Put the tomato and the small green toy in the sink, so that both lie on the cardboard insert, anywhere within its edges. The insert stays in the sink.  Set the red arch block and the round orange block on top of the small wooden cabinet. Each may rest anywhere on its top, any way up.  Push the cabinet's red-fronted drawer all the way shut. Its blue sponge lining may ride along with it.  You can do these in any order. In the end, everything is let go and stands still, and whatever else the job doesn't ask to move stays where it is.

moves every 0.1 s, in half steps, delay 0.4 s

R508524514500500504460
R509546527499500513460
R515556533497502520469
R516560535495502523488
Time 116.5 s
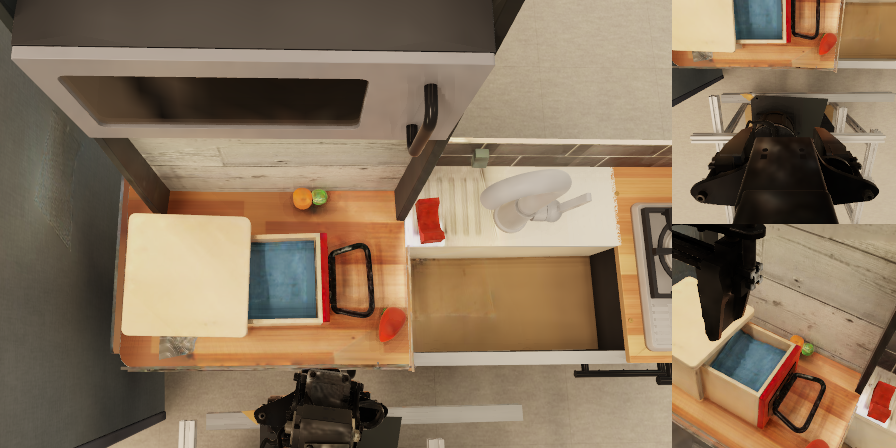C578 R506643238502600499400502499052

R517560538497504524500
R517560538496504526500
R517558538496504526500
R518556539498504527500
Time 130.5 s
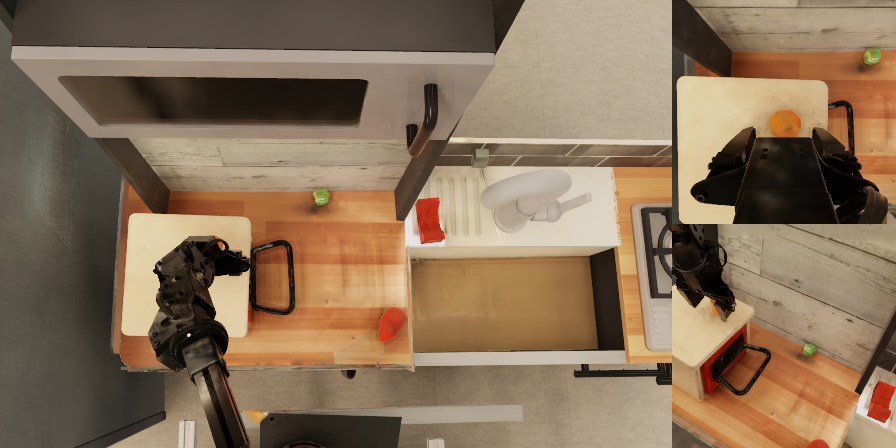C578 R474688278500595532400500500050

hold
R511472502
R521442504502502501500
R541446518502506504500
R558458535504506505500
R562474533501506503500
R558498535502506504500
R553518539503506502500
R557528541503506502500
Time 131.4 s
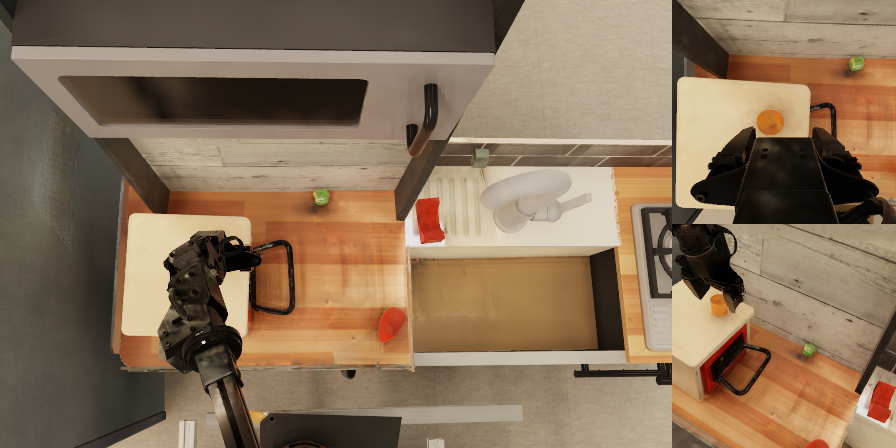C578 R479681280500595531400501497050

R536518526
R533520527
R539532536
R552544538
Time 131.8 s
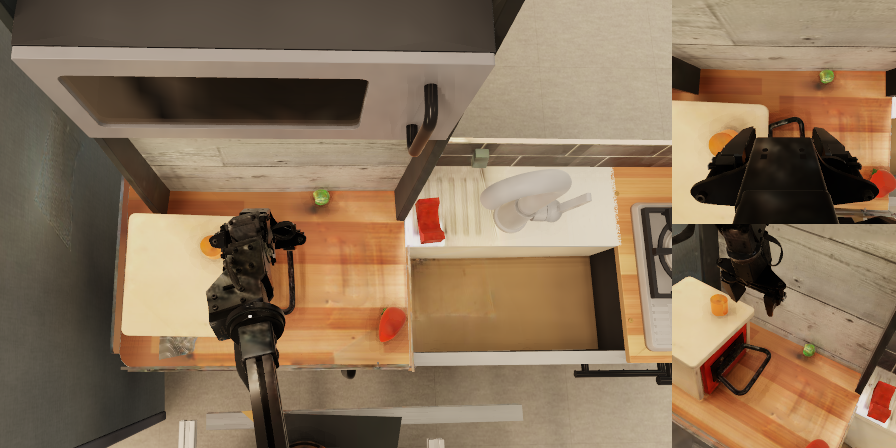C578 R490682286500595531400501498050

R549548535
R544548536
R537546532
R528530524
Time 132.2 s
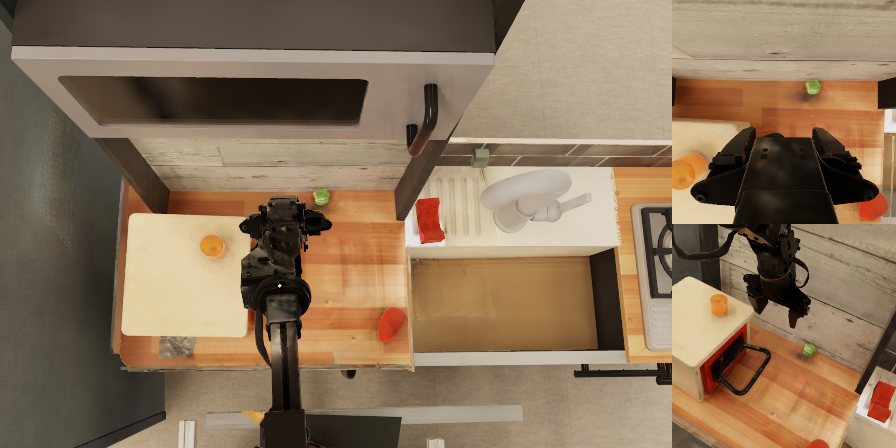C578 R498689291500595531400500498050

R517524518
R512524519
R514524516
R512520514
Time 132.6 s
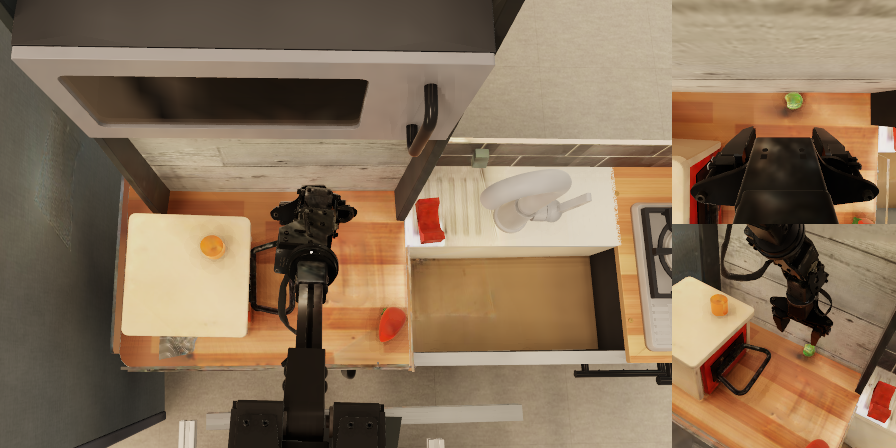C578 R505698296500595530400500498050

R511514513
R511510513
R512510512
R510510511
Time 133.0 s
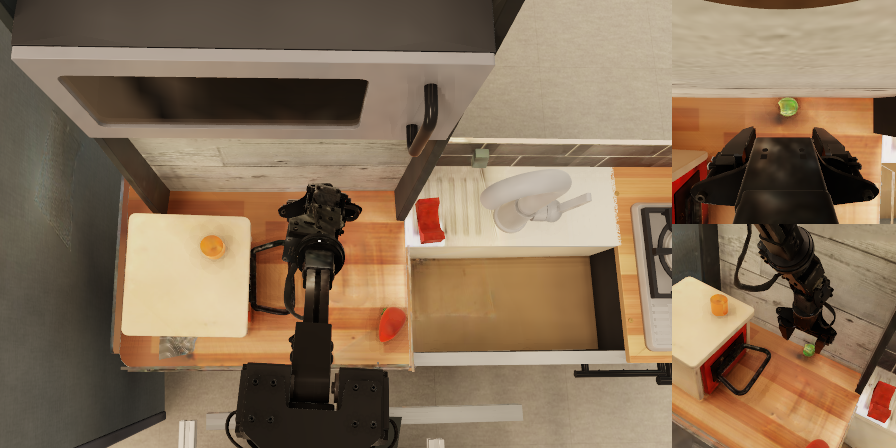C578 R506704298499595530400500498050

R510512511
R509508512
R507502511
R505496508
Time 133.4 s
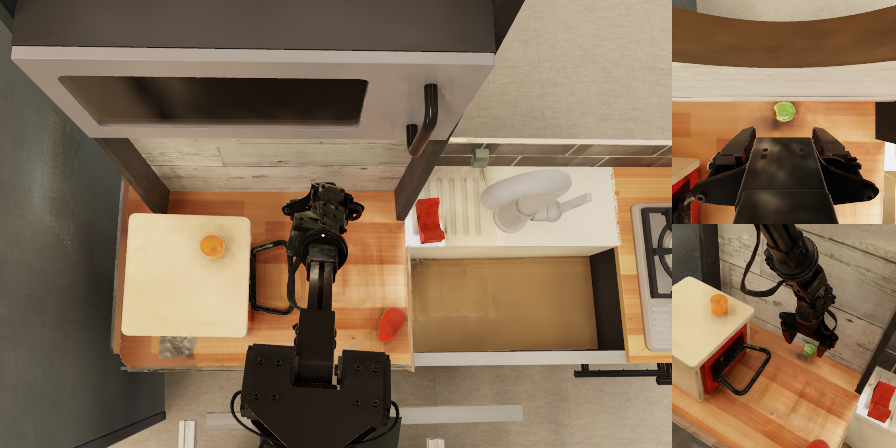C578 R507707300499595530400500498050

R508496507
R508496507
R506496506
R504496505
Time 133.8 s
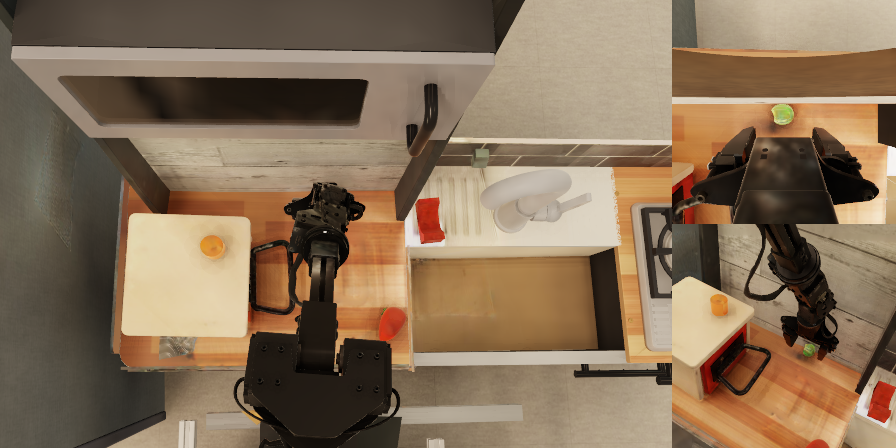C578 R508709300499595530400500498050

R502498504
hold
hold
hold
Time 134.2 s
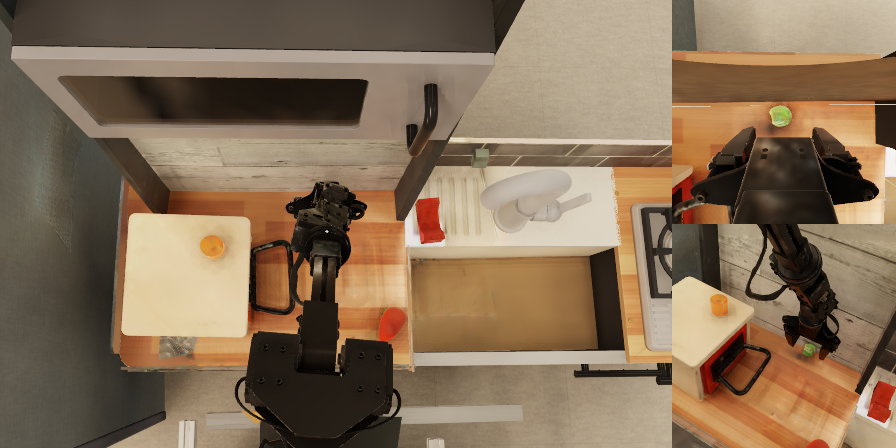C578 R508708301499595531400500499050

hold
R495512504503498499500
R492524505
R491526504
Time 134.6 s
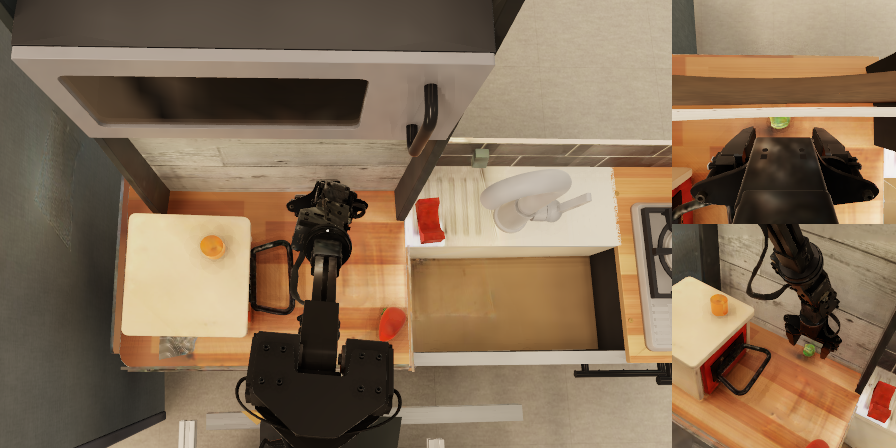C578 R509708301500595532400500500050

R491518504
R491514504500496500500
R491516504
R493518503
R492518502
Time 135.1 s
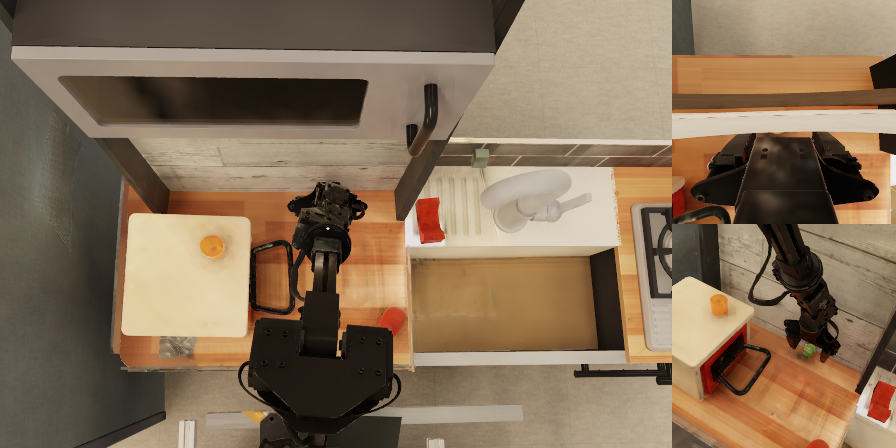C578 R509712302500594533400500501050

R491516504
R492512502
R491506499
R493502500
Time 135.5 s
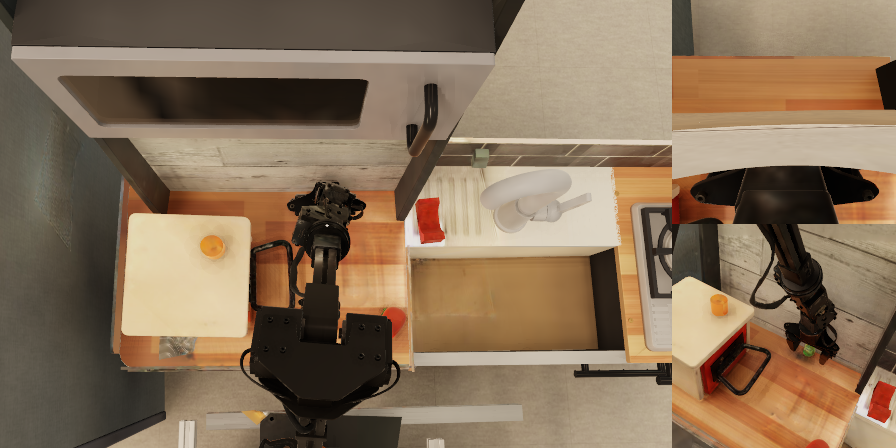C578 R509714303500594533400500500050

R491502499
R493500500
R493502500
R496502500
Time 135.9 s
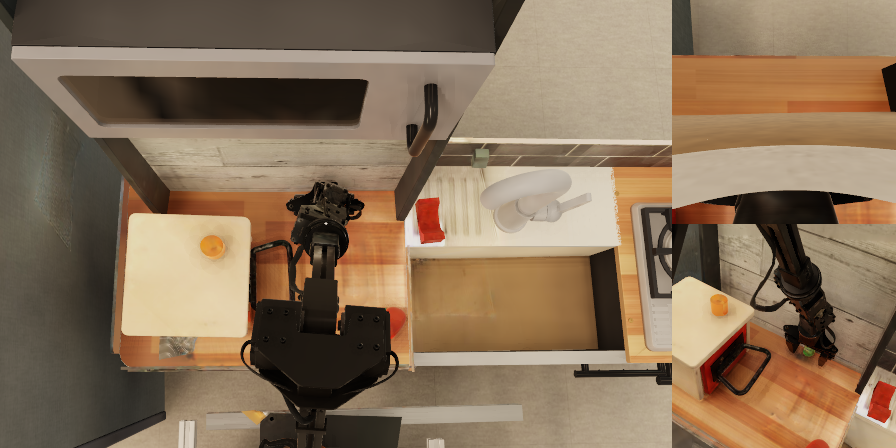C578 R508716303500594533400500500050

R497500501498498499460
R498500499498498499460
R498500499500498500463
R501500498500498500479
R502502497498500499479
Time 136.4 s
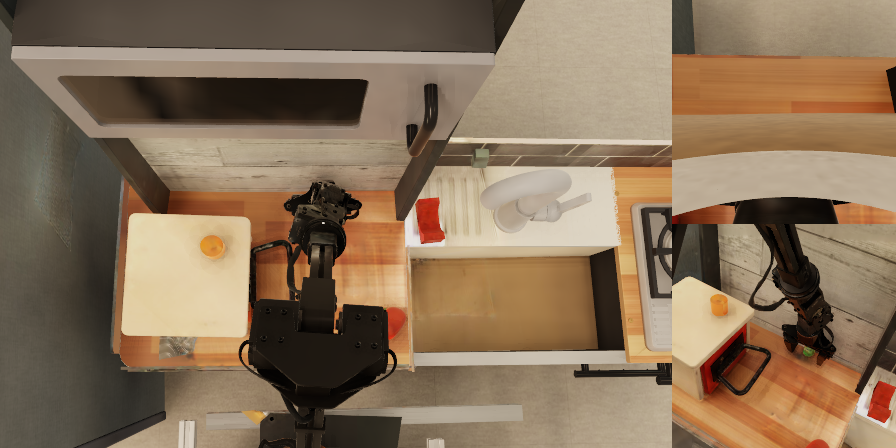C578 R507716304499594533400500499044

R502502497498500499479
hold
hold
hold
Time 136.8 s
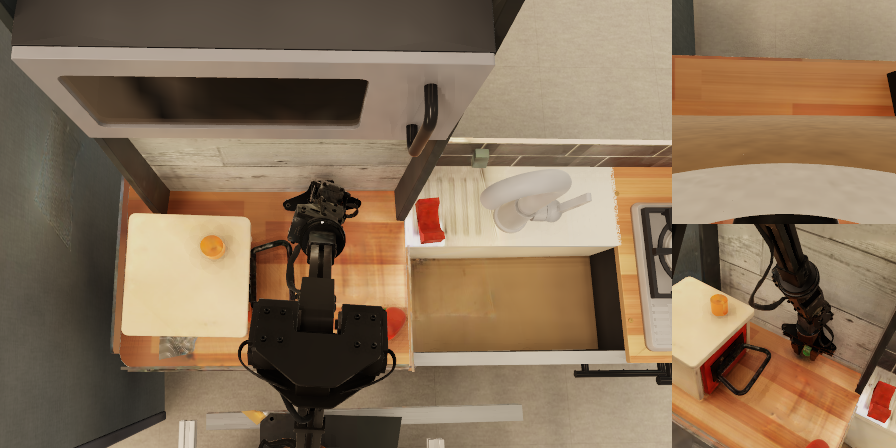C578 R507716304499594533400500498022

hold
hold
R510478487499502502490
R523458474496504502490
R539454463
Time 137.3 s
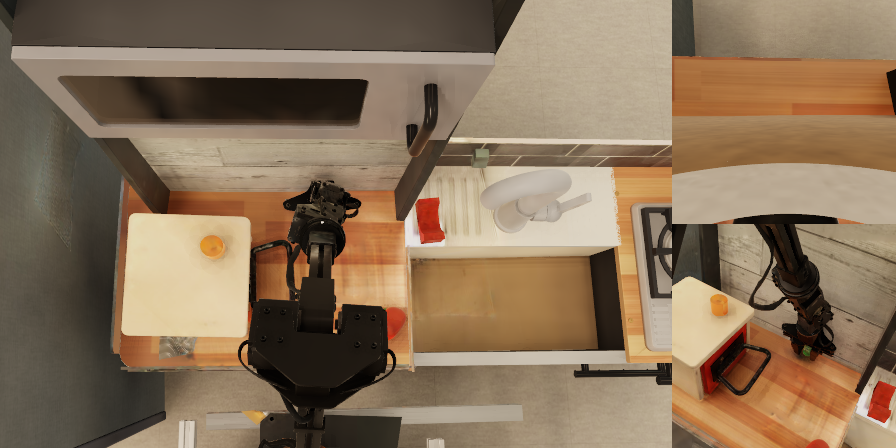C578 R507716304499594533400500499022

R555456463
R554468461
R555474463496510502490
R558478463492514502490
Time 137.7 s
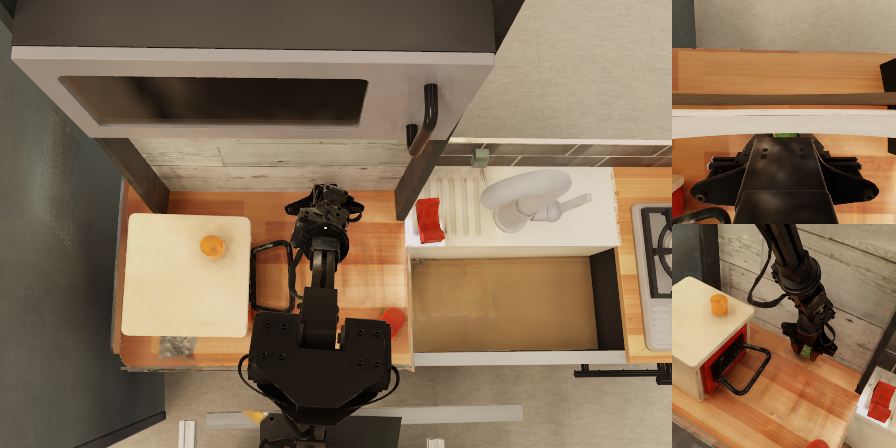C578 R509712301499595532400500498022

R559480461492514502490
R565488462491518504490
R567496463488520504490
R565500467489520503490
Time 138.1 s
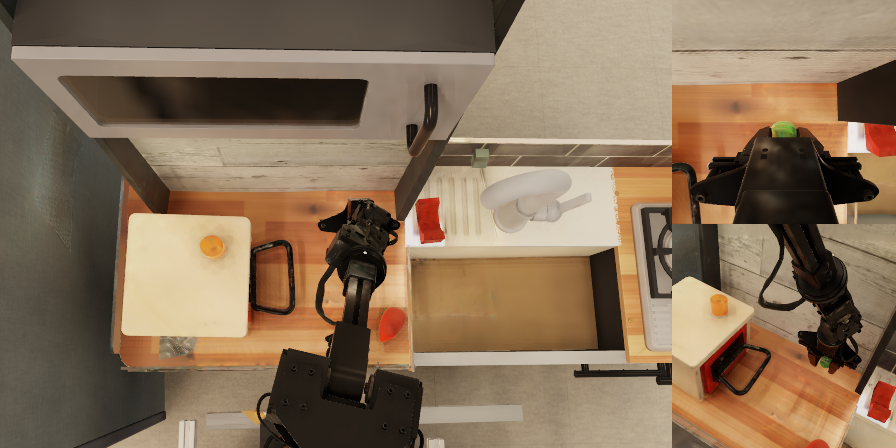C578 R520706294500595530400500501022

R564506471489520503490
R569512472489522503490
R567518471489522503490
R562526472488522504490
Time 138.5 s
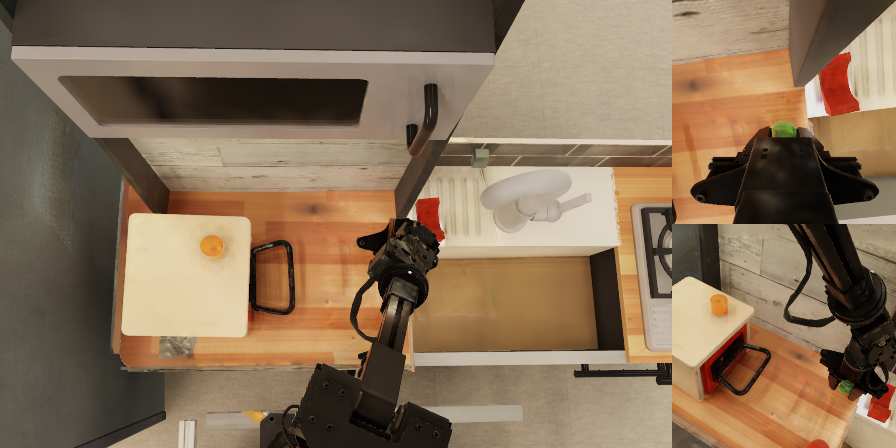C578 R532705285501598522401498513022

R558536470486522503490
R554538472486520503490
R544548478489520503490
R537558485492520502490
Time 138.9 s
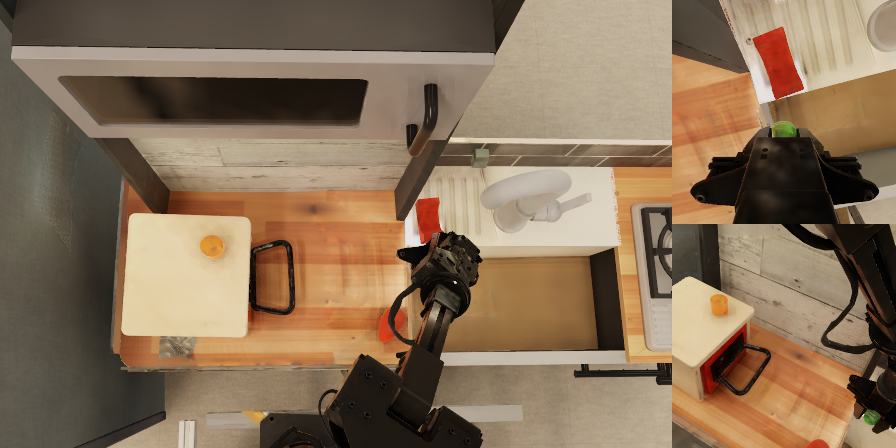C578 R545707280501599514404498526022

R530564485492518502490
R522564490493514500490
R516562493496512500490
R509558496496510500490
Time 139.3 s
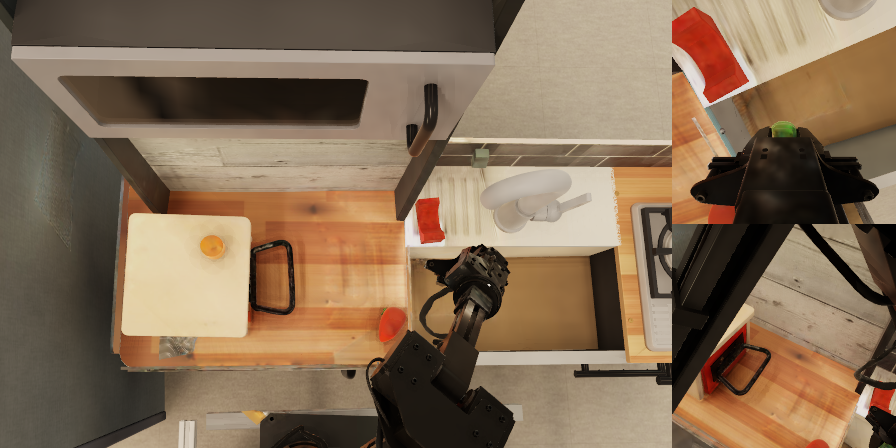C578 R554716275500600505408498539022

R508542498498508499490
R508534498
R507528500
R507524500501500498490
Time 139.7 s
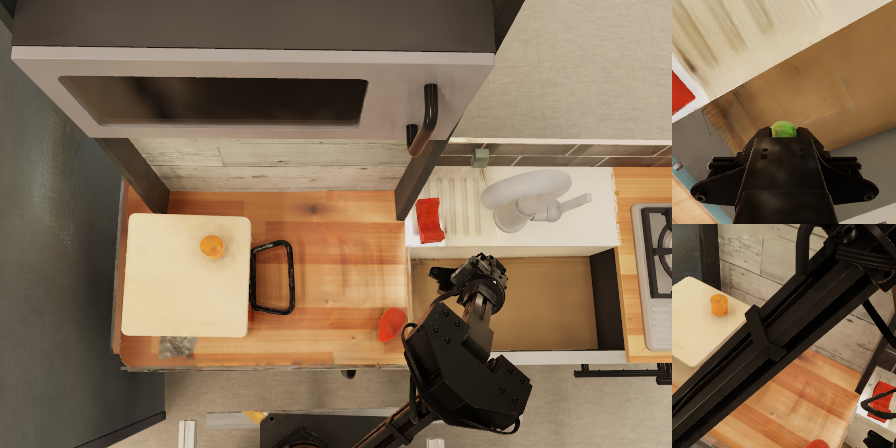C578 R556729272498600499412499547022

R505520499
R506516501
R506514501
R506514501
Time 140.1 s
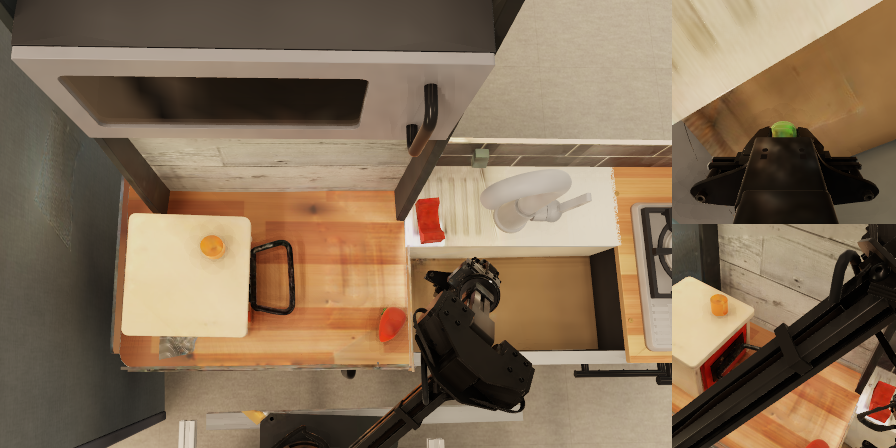C578 R557736272499600498413500549022

R504514500
R505512499
R508506502
R508500502
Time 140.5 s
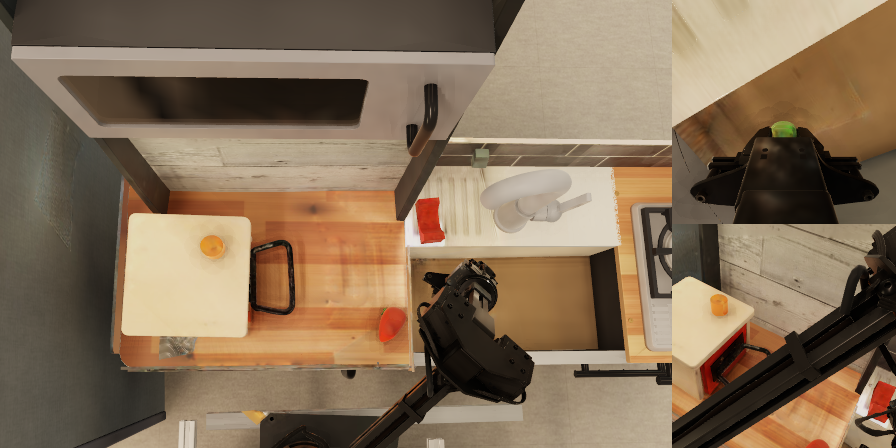C578 R557740272499600498413500549022

R508500502503500499530
R506500501503500499530
R506500501501502498524
R507500500501502498506
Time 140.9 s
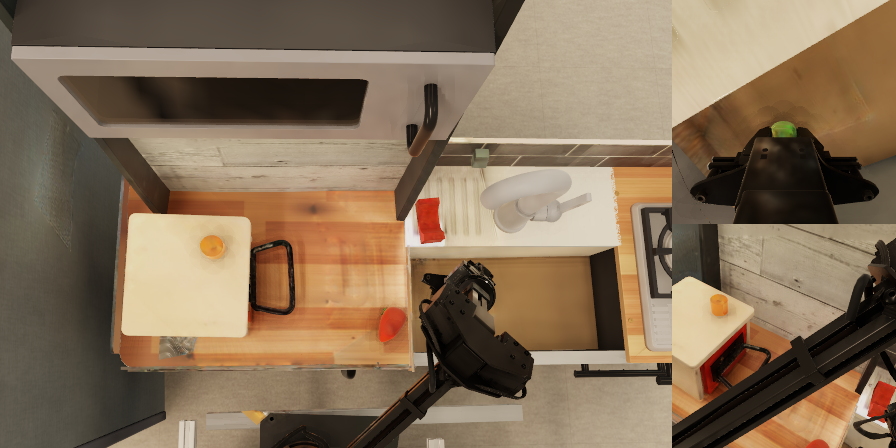C578 R557742272499600498413500549022

R506498501
hold
hold
hold
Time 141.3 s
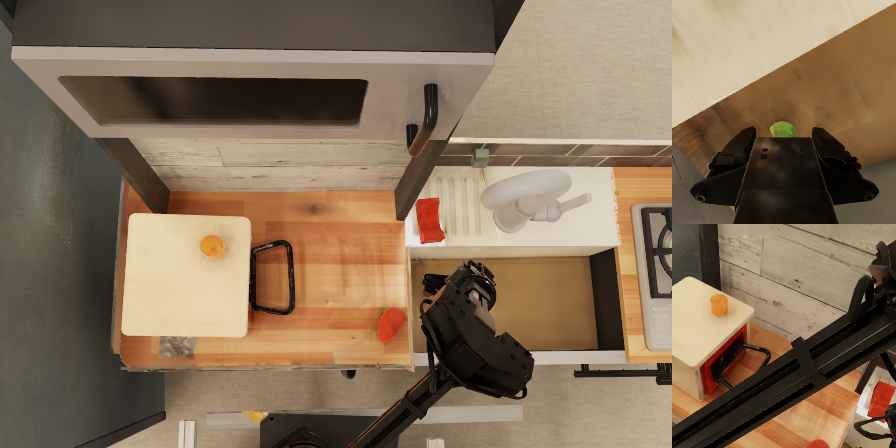C578 R557742272499600498412500548050

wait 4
R498472499
R495446497498500503500
R492416498495502501500
R491400499490502497500
R483396497487500494500
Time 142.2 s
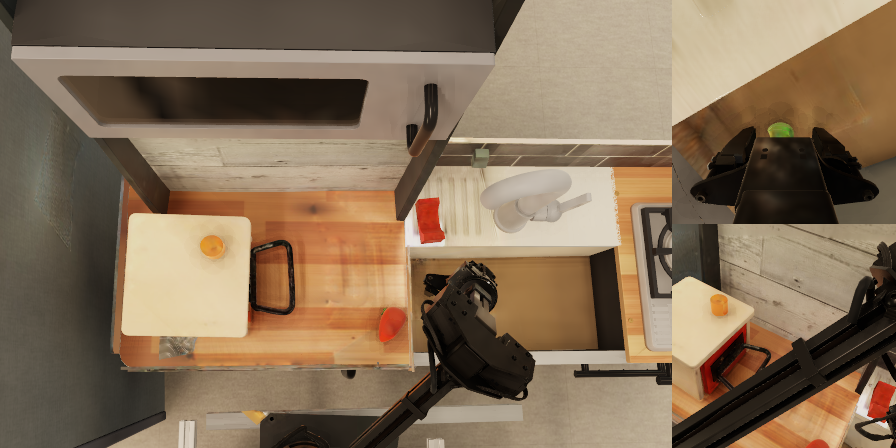C578 R558742272499600498412500548050

R474396496485500493500
R458404493484500492500
R451410489485502491500
R435420484485502491500
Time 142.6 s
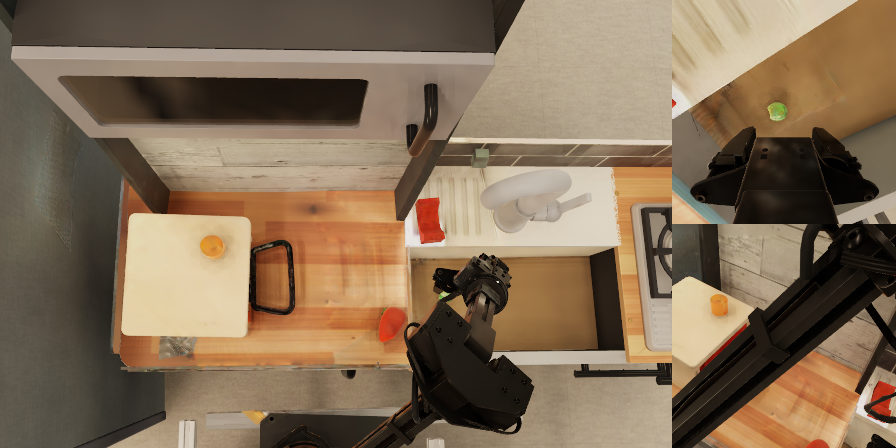C578 R558725271501600495414503551050

R427430481484500492500
R424452475484500492500
R432474473488500493500
R442488472489498495500
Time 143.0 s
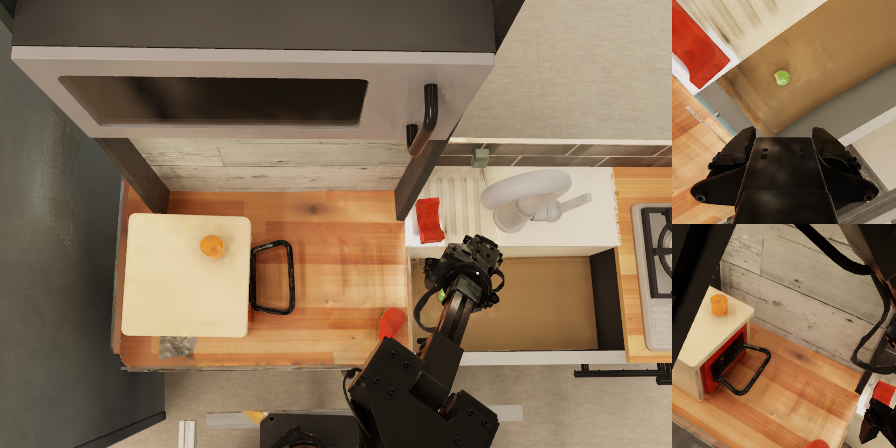C578 R550707270506599484416513553050

R465492481492498498500
R477506484494498499500
R483518482
R483522482
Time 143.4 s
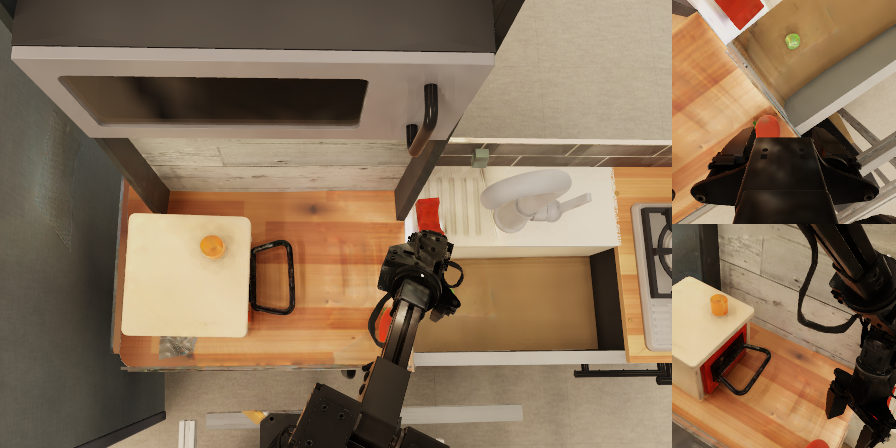C578 R537699266510597476418522553050

R486518489497498498500
R486516489
R487514490
R490514489
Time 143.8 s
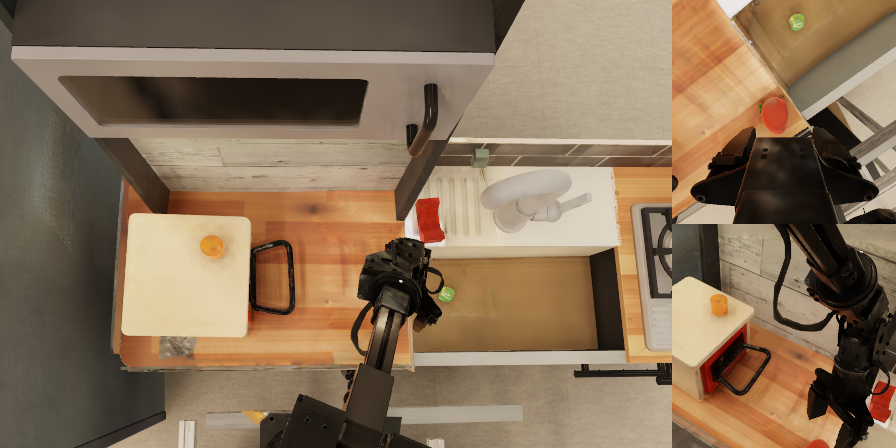C578 R532700263511596473419524553050

R490514489
R490514489496498500500
R491508492
R494504494
